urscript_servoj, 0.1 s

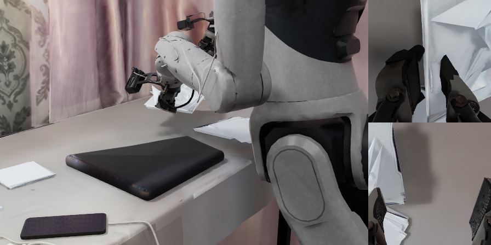R joints -46 -28 50 -92 -15 5 67, 475 -344 165, 33 23 -91, 26 -95 -14, 88. L joints 81 -98 -60 -93 50 35 -44, 404 -73 81, 48 -49 -73, 18 -75 63, 14. Camera -445 994 451, 57 -77 -30, -80 -60 0
servoj([-0.7957, -0.4811, 0.8734, -1.6067, -0.2677, 0.0893, 1.1724]) # right
rq_move(69) # right
servoj([1.4106, -1.7028, -1.0510, -1.6183, 0.8750, 0.6095, -0.7646]) # left
rq_move(226) # left

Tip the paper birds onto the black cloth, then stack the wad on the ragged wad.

rq_move(68) # right
servoj([1.4446, -1.6607, -1.0929, -1.6529, 0.8246, 0.5439, -0.7729]) # left
rq_move(255) # left
